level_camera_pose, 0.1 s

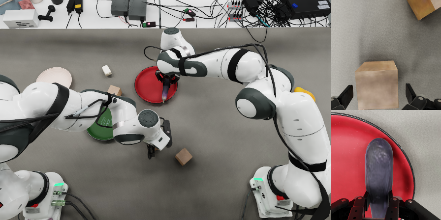R 29 1017 594, -3 98 -20, 97 -1 -24, 32. L -52 1016 248, -1 100 -2, 13 -1 -99, 89. Camera 1053, 2 92 39, 100 -2 0
R507754398497598480597499476032 L487754312499600498513499401089

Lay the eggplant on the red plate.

R506755398496598480597499477058 L489755313500600500514500401069
